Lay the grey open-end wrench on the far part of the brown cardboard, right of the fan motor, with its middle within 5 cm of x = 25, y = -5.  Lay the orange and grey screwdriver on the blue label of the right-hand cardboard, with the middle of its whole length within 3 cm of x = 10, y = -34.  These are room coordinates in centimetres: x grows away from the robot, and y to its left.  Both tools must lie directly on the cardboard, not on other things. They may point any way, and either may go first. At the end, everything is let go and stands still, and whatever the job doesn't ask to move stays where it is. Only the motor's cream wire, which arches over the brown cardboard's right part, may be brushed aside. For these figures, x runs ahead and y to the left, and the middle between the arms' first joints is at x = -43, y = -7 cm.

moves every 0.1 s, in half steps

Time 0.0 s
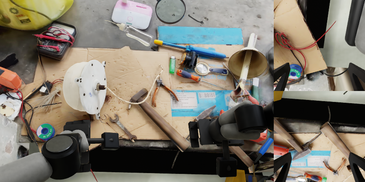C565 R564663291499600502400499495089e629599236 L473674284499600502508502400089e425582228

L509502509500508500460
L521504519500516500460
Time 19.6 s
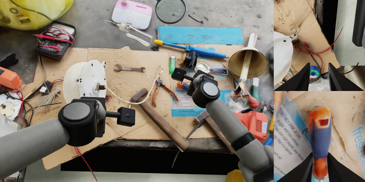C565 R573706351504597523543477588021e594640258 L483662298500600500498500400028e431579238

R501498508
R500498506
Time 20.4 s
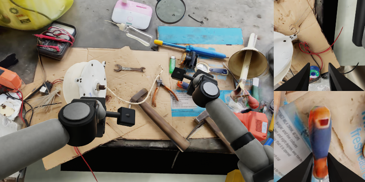C565 R573706352504597524542477588022e594640258 L483662298500600500498500400028e431579238

R500500500500500500515
R500500500500500500514
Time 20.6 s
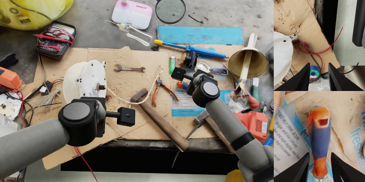C565 R573706352504597524542477588034e594640258 L483662298500600500498500400028e431579238

hold
hold
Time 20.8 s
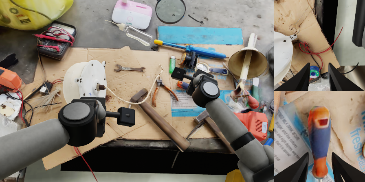C565 R573706352504597524542477588035e594640258 L483662298500600500498500400028e431579238

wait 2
R500488496
R499474492
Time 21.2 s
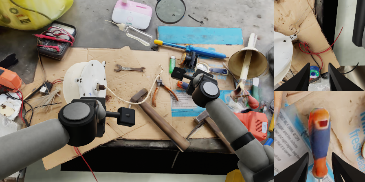C565 R572704352503597525542476587035e594639258 L483662298500600500498500400028e431579238

R499448484
R506430476
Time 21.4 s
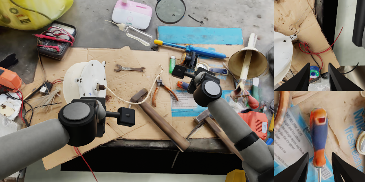C565 R572698350503597525542476587035e597637257 L483662298500600500498500400028e431579238

R507410458
R510396441
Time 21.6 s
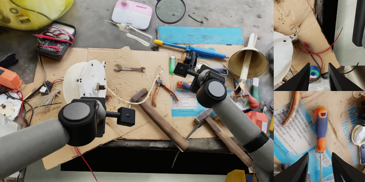C565 R571688346502597525542476587035e603633256 L483662298500600500498500400028e431579238

R516416439
R520440443
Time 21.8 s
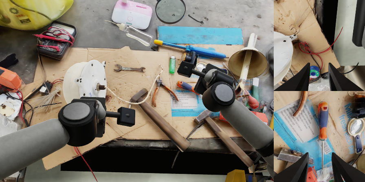C565 R572679341503596527542475587035e608628254 L483662298500600500498500400028e431579238

R515468453
R508484462
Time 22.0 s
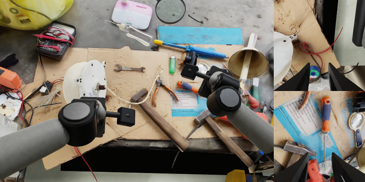C565 R573675337503596526542475587035e612625253 L483662298500600500498500400028e431579238

R505494478
R503502486
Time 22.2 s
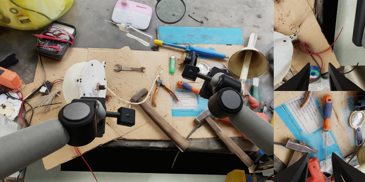C565 R574675336504596526542475587035e612624252 L483662298500600500498500400028e431579238

R501504490
R501504492
R499504492
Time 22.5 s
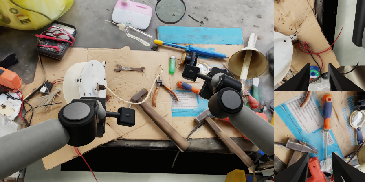C565 R574675336504597526542475587035e613624252 L483662298500600500498500400028e431579238

R499506492
R500504494
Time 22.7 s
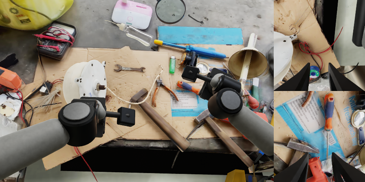C565 R574675335504597525543476587035e613624252 L483662298500600500498500400028e431579238

hold
hold
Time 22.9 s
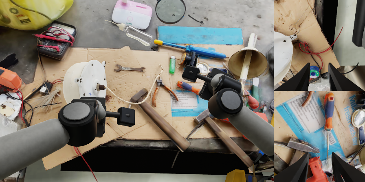C565 R574675335504597525543476587035e613624252 L483662298500600500498500400028e431579238

hold
hold
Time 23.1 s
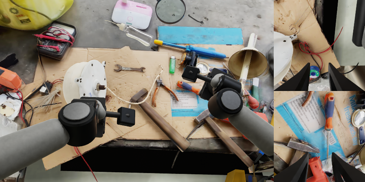C565 R574675335504597525543476587035e613624252 L483662298500600500498500400028e431579238

hold
hold
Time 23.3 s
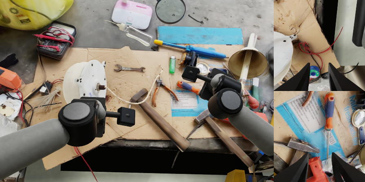C565 R574675335503597525543476587035e613624252 L483662298500600500498500400028e431579238

hold
hold
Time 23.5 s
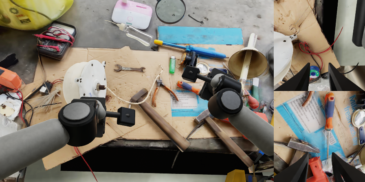C565 R574675335503597525543476587035e613624252 L483662298500600500498500400028e431579238

hold
hold
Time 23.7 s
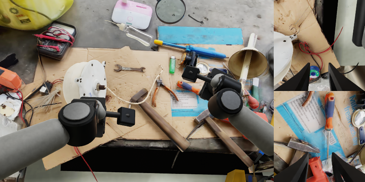C565 R574675335503597525543476587035e613624252 L483662298500600500498500400028e431579238

hold
hold
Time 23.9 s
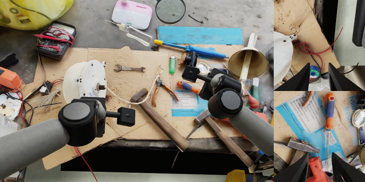C565 R574675335503597525543476587035e613624252 L483662298500600500498500400028e431579238

done
